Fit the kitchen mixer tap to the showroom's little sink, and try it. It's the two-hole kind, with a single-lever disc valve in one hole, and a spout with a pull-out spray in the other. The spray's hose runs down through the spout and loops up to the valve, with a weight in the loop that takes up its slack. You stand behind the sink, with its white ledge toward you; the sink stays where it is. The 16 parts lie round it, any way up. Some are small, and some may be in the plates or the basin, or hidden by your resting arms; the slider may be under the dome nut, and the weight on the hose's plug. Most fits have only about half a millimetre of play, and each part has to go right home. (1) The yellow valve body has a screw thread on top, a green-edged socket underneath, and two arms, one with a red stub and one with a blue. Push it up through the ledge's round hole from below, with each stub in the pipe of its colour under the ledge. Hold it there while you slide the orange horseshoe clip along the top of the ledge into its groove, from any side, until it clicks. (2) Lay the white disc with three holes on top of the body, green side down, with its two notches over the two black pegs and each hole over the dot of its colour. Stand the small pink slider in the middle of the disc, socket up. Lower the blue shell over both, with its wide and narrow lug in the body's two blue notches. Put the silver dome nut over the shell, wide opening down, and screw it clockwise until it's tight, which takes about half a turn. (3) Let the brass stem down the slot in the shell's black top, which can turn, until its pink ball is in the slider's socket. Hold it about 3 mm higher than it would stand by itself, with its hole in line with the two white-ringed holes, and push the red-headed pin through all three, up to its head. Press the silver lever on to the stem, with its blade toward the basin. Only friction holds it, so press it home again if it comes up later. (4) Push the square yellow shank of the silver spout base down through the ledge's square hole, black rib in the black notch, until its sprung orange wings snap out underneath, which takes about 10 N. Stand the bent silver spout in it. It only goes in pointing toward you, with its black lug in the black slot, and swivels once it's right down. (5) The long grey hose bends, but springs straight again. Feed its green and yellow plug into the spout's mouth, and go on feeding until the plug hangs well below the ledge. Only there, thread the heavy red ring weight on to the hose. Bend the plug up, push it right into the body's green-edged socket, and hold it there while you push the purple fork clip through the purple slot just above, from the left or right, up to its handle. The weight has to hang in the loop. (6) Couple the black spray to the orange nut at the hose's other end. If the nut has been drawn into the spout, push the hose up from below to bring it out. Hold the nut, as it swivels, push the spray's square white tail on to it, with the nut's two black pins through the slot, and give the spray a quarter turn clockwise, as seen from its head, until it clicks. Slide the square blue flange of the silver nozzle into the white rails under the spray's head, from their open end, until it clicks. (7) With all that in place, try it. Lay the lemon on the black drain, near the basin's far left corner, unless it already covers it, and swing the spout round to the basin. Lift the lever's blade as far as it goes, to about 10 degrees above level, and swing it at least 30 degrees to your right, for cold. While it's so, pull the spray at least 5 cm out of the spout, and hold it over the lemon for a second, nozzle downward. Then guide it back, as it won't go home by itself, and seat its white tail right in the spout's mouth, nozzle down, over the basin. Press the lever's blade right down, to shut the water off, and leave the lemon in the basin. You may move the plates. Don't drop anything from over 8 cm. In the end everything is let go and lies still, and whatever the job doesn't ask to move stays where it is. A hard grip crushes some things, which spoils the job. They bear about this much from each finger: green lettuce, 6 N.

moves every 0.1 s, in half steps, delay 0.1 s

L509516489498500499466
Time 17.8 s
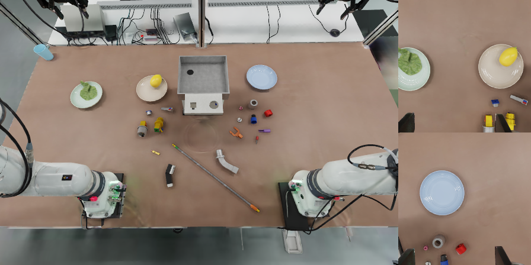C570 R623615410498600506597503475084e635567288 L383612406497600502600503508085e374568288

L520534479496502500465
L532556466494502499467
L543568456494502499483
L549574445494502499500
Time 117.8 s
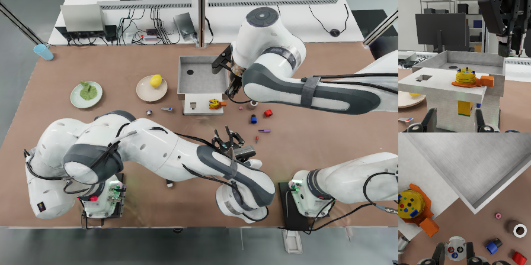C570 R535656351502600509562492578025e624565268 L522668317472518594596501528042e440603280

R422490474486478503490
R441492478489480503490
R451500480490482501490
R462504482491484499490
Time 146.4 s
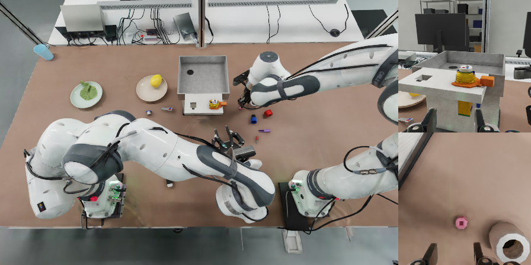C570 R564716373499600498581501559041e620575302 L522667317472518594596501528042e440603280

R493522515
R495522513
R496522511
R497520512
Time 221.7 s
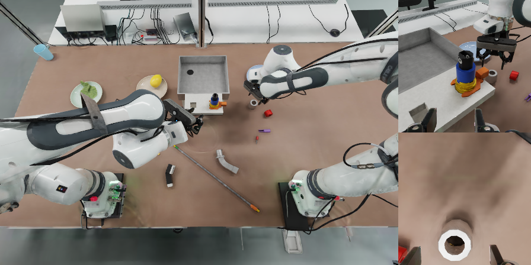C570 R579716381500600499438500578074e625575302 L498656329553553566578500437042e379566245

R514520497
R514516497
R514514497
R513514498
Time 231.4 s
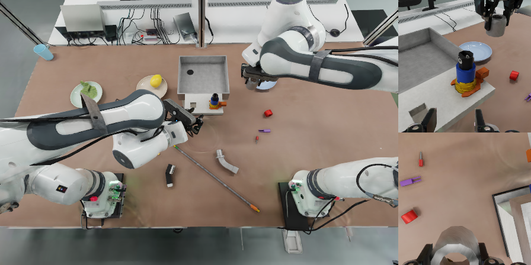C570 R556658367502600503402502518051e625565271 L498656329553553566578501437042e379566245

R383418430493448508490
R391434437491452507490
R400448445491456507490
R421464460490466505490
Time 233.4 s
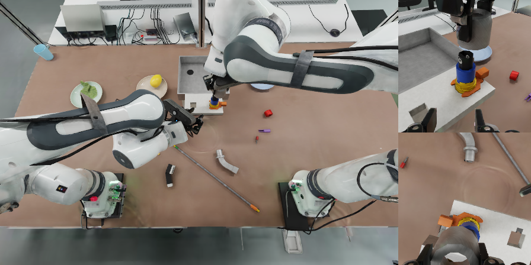C570 R519644347501600500405501468051e617568280 L498656329553553566578501437042e379566245

R475502495500488504490
R478502494501488503490
R478500494501488503490
R478498494501490503490
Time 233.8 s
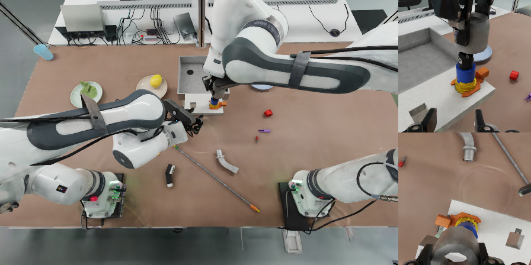C570 R518645347501600500405500467051e617568281 L498656329553553566578501437042e379566245

R478498494500490504490
R480496495500490504490
R481496496500490504490
R483494494500490504490
R483494494500490504490
R483494494500490504490
R483494494500490504490
R483494494500490504490
R485496493499492502490
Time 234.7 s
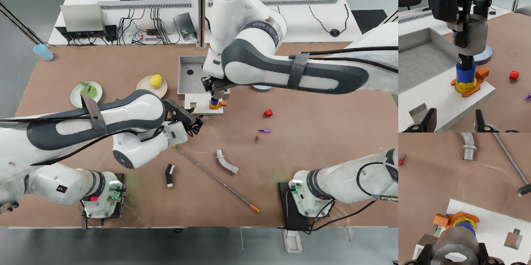C570 R518646347500600500406500466051e617568281 L498656329553553566578501437042e379566245

R489496496
R492498498
R496498500
hold
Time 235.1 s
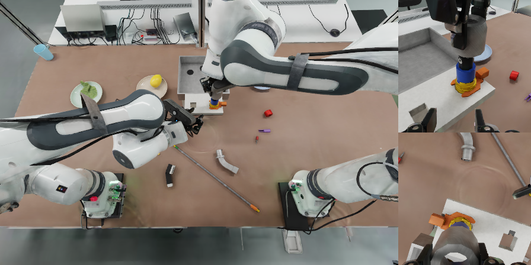C570 R516645346499600500407499463051e616568281 L498656329553553566578501437042e379566245

hold
hold
hold
hold
hold
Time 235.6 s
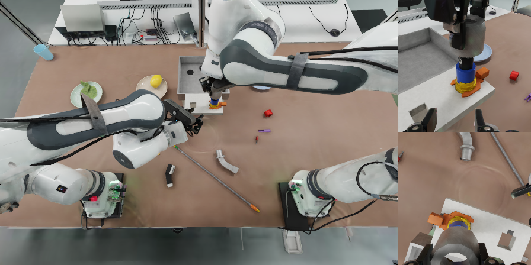C570 R515645346499600500407499463051e616568282 L498656329553553566578500437042e379566245

hold
R504500500
hold
hold
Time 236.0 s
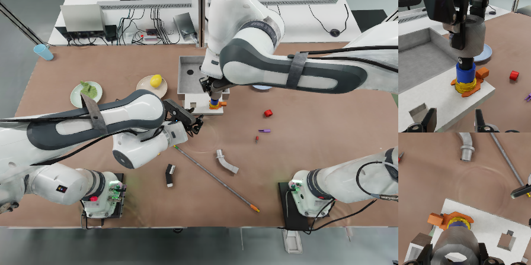C570 R515645346499600500407499463051e616568282 L498656329553553566578500437042e379566245

hold
R501504503501502498490
R499510506
R497518505501504498490
R496522502
R495520501
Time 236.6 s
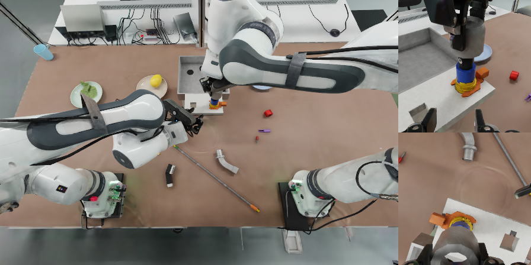C570 R516646347500600500407500463051e616569283 L498656329553553566578500437042e379566245

R495520501
R495520501503506502490
R495518501503506502490
R496520500503506502490
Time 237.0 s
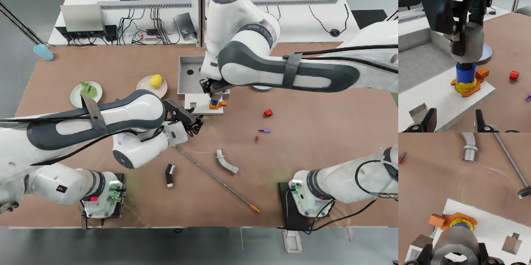C570 R516649347501600499407500462051e615569284 L498656329553553566578500437042e379566245

R497520498504506500490
R497518498504506500490
R497516498506506501490
R497516498505506503490
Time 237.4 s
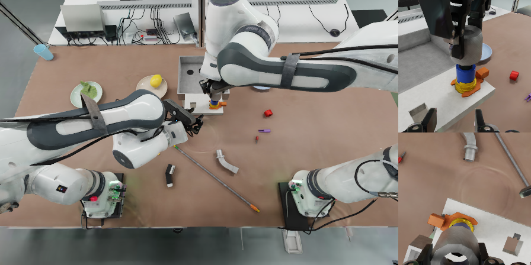C570 R516650347501600498408501462051e615569285 L498656329553553566578500437042e379566245

R498514496505506503490
R498512496503506502490
R500510496503508502490
R500508496503508502490
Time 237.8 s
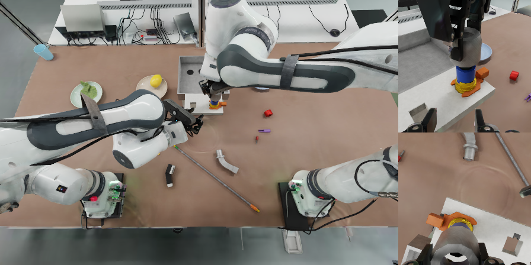C570 R515651348501600499408500462051e615569285 L498656329553553566578500437042e379566245

R500508496503508502490
R500508496503508502490
R500508496503508502490
R500508496503508502490
R500508496503506502490
R501504494
R503500495
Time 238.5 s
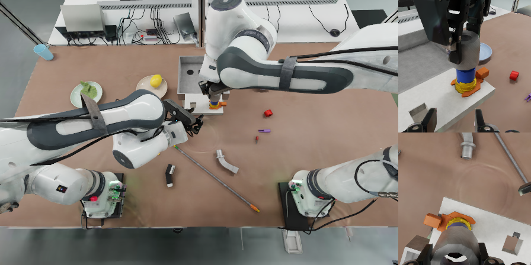C570 R515652348500600499407500464051e615569285 L498656329553553566578500437042e379566245

R505496496
R505494496
R505494496
R505494496
R505494496
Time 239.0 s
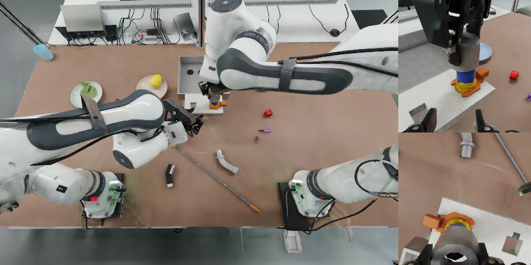C570 R515652347500600499407500464051e615569284 L498656329553553566578500437042e379566245

R504496498
R504498498
hold
hold
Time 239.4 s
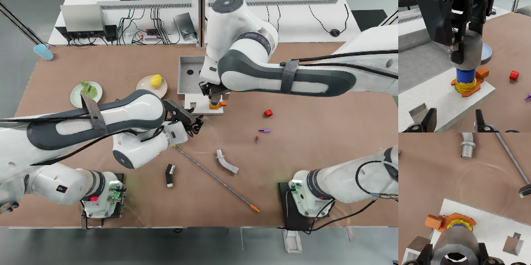C570 R515652347500600501406500465051e616569283 L498656329553553566578500437042e379566245

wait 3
R499502502
R497506501
R497506501
R497504501
R497504501
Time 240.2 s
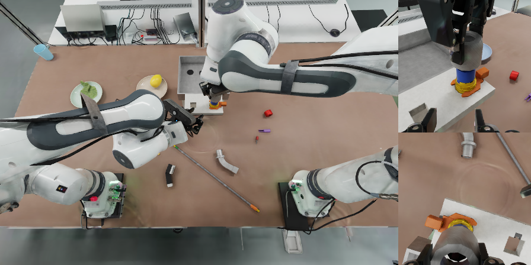C570 R516652347500600501406501465051e616569283 L498656329553553566578501437042e379566245

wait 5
R496502500
R496502500
R496502500
R497502498
R496502500
R496502500
R497502498
R497502498
R497502498
R497502498
R497502498
R496502500
R496502500
R496500500
R497500498
R497500498
R497500498
R497504498
R494506499
R495506497
R497504498
R497502498
hold
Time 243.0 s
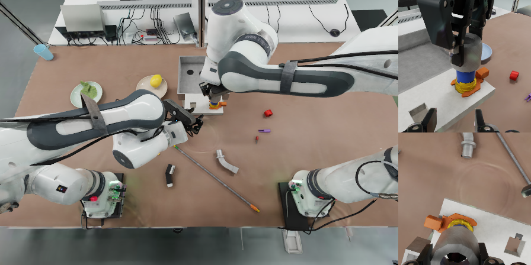C570 R515653347500600501406500465051e616569283 L498656329553553566578501437042e379566245

hold
hold
hold
hold
hold
hold
hold
R497502501
R497506501
R500504500
R500504500
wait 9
R503502499
hold
hold
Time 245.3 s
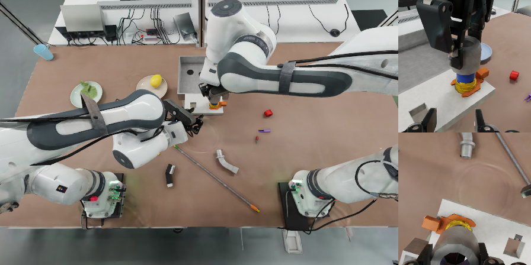C570 R515654347500600500406500465051e615569284 L498656329553553566578501437042e379566245

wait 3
R503502499
R503504499
R503504499
hold
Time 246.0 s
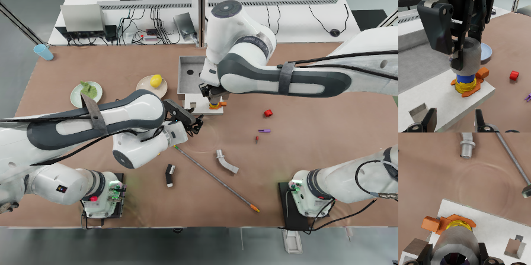C570 R515655347500600500406500465051e615569284 L498656329553553566578501437042e379566245

hold
hold
hold
R502500501
R502504501
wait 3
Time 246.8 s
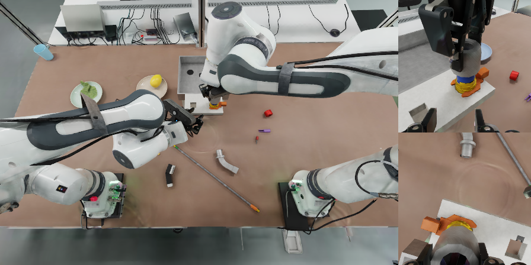C570 R515655347500600500406500465051e615569284 L498656329553553566578501437042e379566245

hold
hold
R501502498
R501504498
R501504498
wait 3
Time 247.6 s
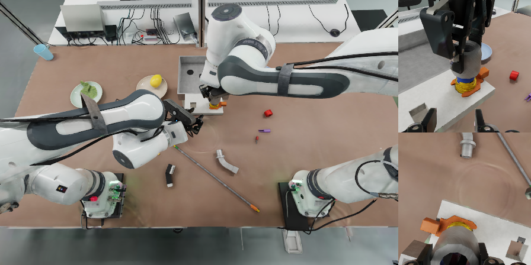C570 R515656347500600500406500465051e615569284 L498656329553553566578500437042e379566245

hold
R500502500
R500504500
R500504500
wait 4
R500504500
R499506502
R499506502
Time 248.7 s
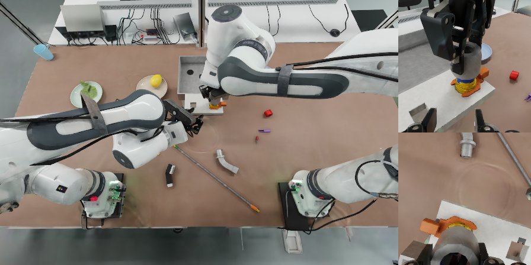C570 R515657347500600500406500465051e615569284 L498656329553553566578500437042e379566245

R501504503
hold
hold
hold
R501502503
R501504503
R501504503
R501504503
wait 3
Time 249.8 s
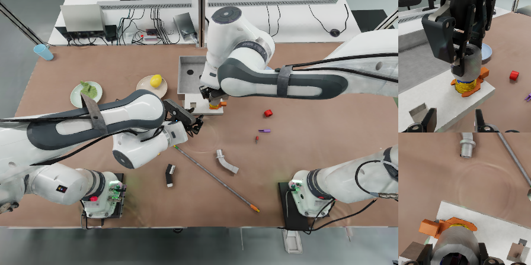C570 R515658347500600500406500465051e615569284 L498656329553553566578500437042e379566245

hold
R498502503
R498504503503498499490
R498504503
R499504502
R501504503
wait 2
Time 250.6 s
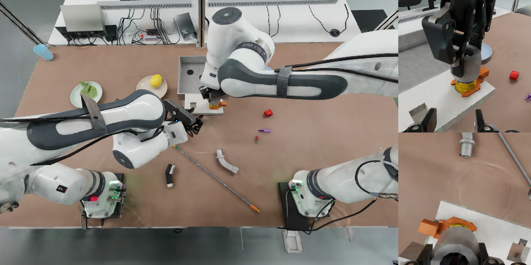C570 R515658347500600500406500465051e615569284 L498656329553553566578500437042e379566245

hold
hold
R500502504
R501504503
R499504502
R499504502
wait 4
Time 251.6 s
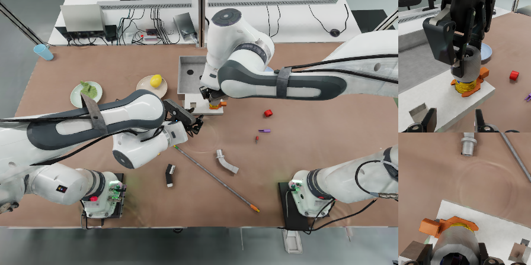C570 R516659347500600501407500464051e615569284 L498656329553553566578500437042e379566245

hold
hold
R497504501
R497506501
R497504501
R498504499
R498504499
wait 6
R498504499
R498506499
R498506499
R499506497
R499506497
R499506497
R499506497
R501506498
R501506498
R501506498
R501506498
R499508497
R499508497
R499508497
R501508498
R501508498
R501508498
R501508498
R501508498
R501508498
R501508498
R501508498
R501508498
R501508498
R501508498
R502508497
R502506497
R502506497
R502506497
R502506497
R502506497
R502506497
R502506497
R502506497
R502506497
R503506495
R503506495
R503506495
R503506495
R503506495
R503506495
R503506495
R503506495
R503506495
R503506495
R504506493
R504504493
R504504493
R504504493
R504504493
R504504493
R504504493
R504504493
R504504493
R504504493
R505504491
R505504491
R505504491
R505504491
R505504491
R505504491
R505504491
R505504491
R505504491
R505504491
R506504490
R506504490
R506504490
R506504490
R506504490
R506504490
R506504490
R506504490
R506504490
R506504490
R507504488
R507504488
R507504488
R507504488
R507504488
R507504488
R507504488
R509504489
R509504489
R509504489
R509504489
R510504487
R510504487
R510504487
R510504487
R510504487
R510504487
R510504487
R510504487
R510504487
R510504487
R509504485
R511504486
R511504486
R511504486
R511504486
R511504486
R511504486
R511504486
R511504486
R511504486
R512504484
R512504484
R512504484
R511504486
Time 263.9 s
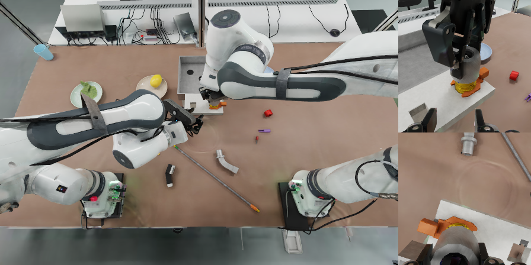C570 R515659347500600502407501464051e615569284 L498656329553553566578500437042e379566245

R511504486
R511504486
R511504486
R511504486
R511504486
R508504491
R505504496
R503504499
R503504499
R503504499
R503504499
R503504499
R503504499
R503504499
R503504499
R503504499
R504506500
R504506500
R504506500
R504506500
R504506500
R504506500
R504506500
R504506500
R504506500
R504506500
R504508500
R503508502
R503508502
R504508500
R504508500
R504508500
R504508500
R504508500
R504508500
R504508500
R504508500
R504508500
R504508500
R504508500
R504508500
R505508503
R505508503
R505508503
R505508503
R505508503
R505508503
R505508503
R505508503
R505508503
R505508503
R507506504
R507506504
R507506504
R507506504
R507506504
R507506504
R507506504
R507506504
R507506504
R507506504
R507506504
R509506505
R509506505
R509506505
R509506505
R510506503
R508506502
R508506502
R508506502
R508506502
R510504503
R509504505
R509504505
R509504505
R509504505
R510504503
R510504503
R510504503
R510504503
R510504503
R510504506
R510504506
R510504506
R511504504
R511504504
R511504504
R511504504
R511504504
R511504504
R511504504
R511504504
R512504507
R512504507
R513504505
R513504505
R513504505
R513504505
R513504505
R513504505
R513504505
R512504507
R514504508
R514504508
R514504508
R514504508
R514504508
R514504508
R514504508
R514504508
R514504508
R510504503
R504504500
R503504499
R503504499
R503504499
R503504499
R503504499
R503504499
R503504499
R503504499
R503504499
R503506499
R503506499
R503506499
R503506499
R503506499
R503506499
R503506499
R503506499
R503506499
R503506499
R503508499
R504508498
R504508498
R504508498
R504508498
R504508498
R504508498
R504508498
R504508498
R504508498
R504508498
R504508498
R504508498
R504508498
R504508498
R503504499
R502498501
R500496500
R498494499
R498494499
R498494499
R498494499
R498494499
R498494499
R498494499
R498494499
R498494499
R500494500
R501496498
R501496498
R501496498
R501496498
R501496498
R501496498
R501496498
R501496498
R501496498
R501494498
R501494498
R501494498
R501494498
R501494498
R501494498
R501494498
R501494498
R501494498
R501494498
R501492498
R501492498
R501492498
R498492499
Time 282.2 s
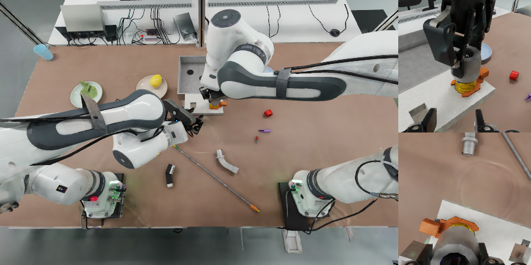C570 R516659347501600502407501464051e615569284 L498656329553553566578500437042e379566245

R498492499
R498492499
R498492499
R498492499
R498492499
R497494501
R497494501
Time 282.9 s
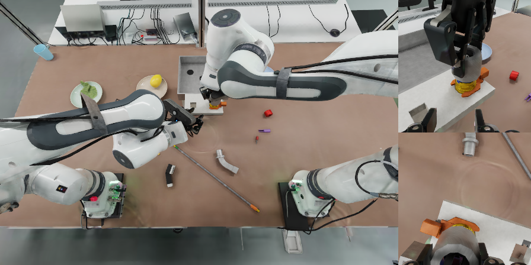C570 R516659347501600502407501464051e615569284 L498656329553553566578500437042e379566245

R497494501
R497494501
R497494501
R497496501
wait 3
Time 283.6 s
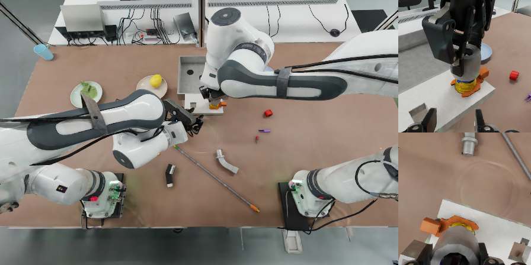C570 R516658347500600501407501465051e615569284 L498656329553553566578500437042e379566245

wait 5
R499504502500502500490
R501504503
R499504502
R500502500
hold
hold
hold
hold
R499504502
R499506502
R499506502
R499506502
R499504502
hold
hold
hold
R499504502
R498504503
R498504503
R498504503
R498502503
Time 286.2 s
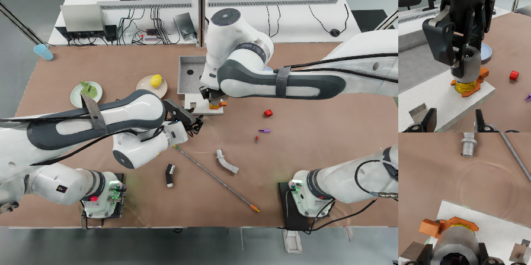C570 R516659347500600500406501465051e615569284 L498656329553553566578500437042e379566245

R498502503
hold
hold
hold
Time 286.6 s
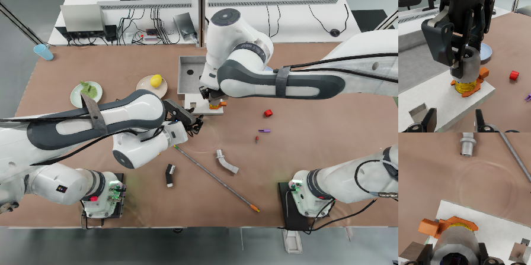C570 R516659347500600500406500465051e615569285 L498656329553553566578500437042e379566245

R499504502
R499506502
R499504502
R499504502
R501504503
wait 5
R502504501
R502506501
R501506503
R501504503
hold
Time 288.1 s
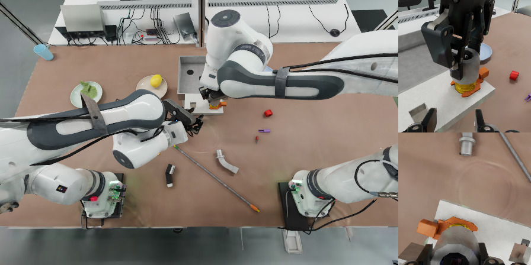C570 R515660347500600501406500466051e615569285 L498656329553553566578500437042e379566245

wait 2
R501504503
R502506504
R502506504
R501504503
R501502503
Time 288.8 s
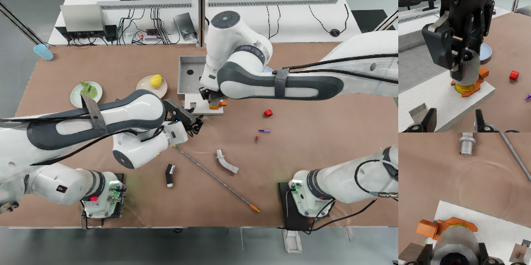C570 R515661347500600501406500466051e615569285 L498656329553553566578500437042e379566245

R501502503
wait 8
R502502504
R502504504
R502504504
R502504504
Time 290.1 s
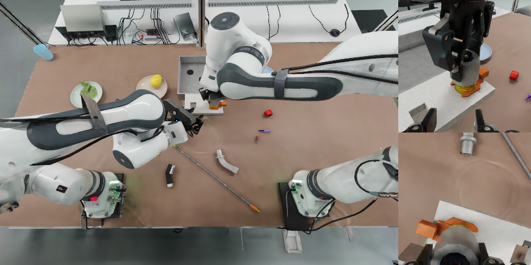C570 R515661347500600501406501465051e615570285 L498656329553553566578500437042e379566245

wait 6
R501502503
R501504503
R501504503
R501504503
R501504503
R501504503
R501504503
R501504503
R501504503
R501504503
R502506504
R502508504
R502508504
R502508504
R502508504
R502508504
R502508504
R502508504
R502508504
R502508504
R503506499
R505502496
R506502494
R506502494
R506502494
R506502494
R506502494
R506502494
R506502494
R506502494
R506502494
R506502494
R507502492
R508502491
R508502491
R508502491
R508502491
R508502491
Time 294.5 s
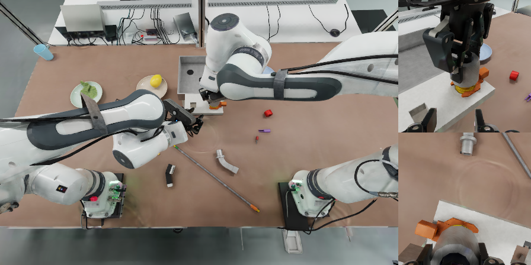C570 R515662347500600501406501465051e615570285 L498656329553553566578500437042e379566245

R508502491
R508502491
R508502491
R508502491
R508502491
R509502489
R509502489
R509502489
R509502489
R509502489
R509502489
R511502490
R511502490
R511502490
R511502490
R512502488
R512502488
R512502488
R512502488
R512502488
R512502488
R512502488
R512502488
R512502488
R513502487
R513502487
R513502487
R513502487
R513502487
R513502487
R513502487
R513502487
R513502487
R513502487
R514502485
R515502483
R515502483
R515502483
R514502485
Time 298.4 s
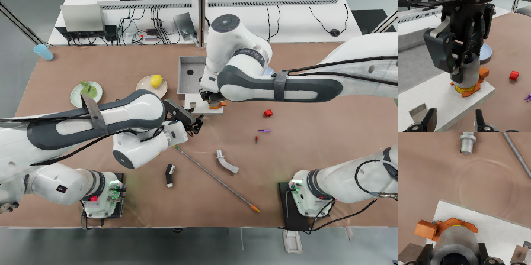C570 R515662347500600502406500465051e615569284 L498656329553553566578500437042e379566245

R514502485
R514502485
R514500485
R511494486
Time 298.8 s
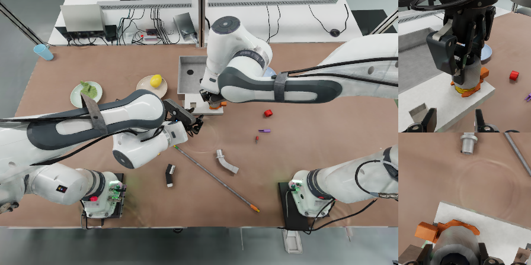C570 R516663347500600502406501465051e615569284 L498656329553553566578500437042e379566245

R510492487
R510492487
R510492487
R510492487
R510492487
R510492487
R508494486
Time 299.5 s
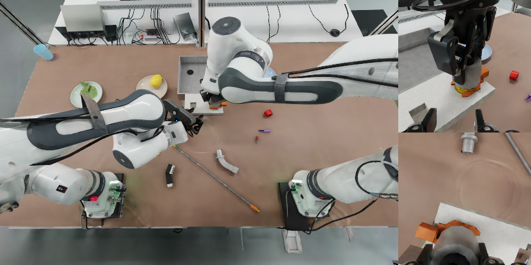C570 R516663347500600503406501465051e615569284 L498656329553553566578500437042e379566245

R509494489
R509496489
R509496489
R504498493
R502500497
hold
R500502500
R498504503
R498504503
R498504503
R498504503
R498504503
R498504503
R498504503
R498504503
R498504503
R498506503
R498508503
R498508503
R498508503
R498508503
R498508503
R498508503
R498508503
R498508503
R498508503
R495508504
R495506504
R495506504
R495506504
R495506504
R495506504
R495506504
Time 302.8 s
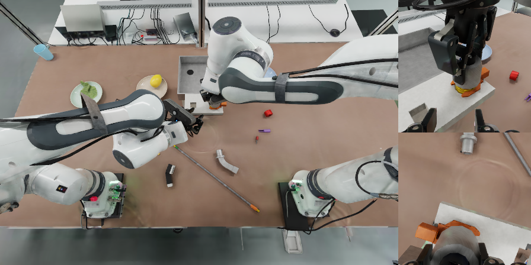C570 R516663347499600502406500466051e616569283 L498656329553553566578500437042e379566245

R496504502
R496502502
R496502502
R496502502
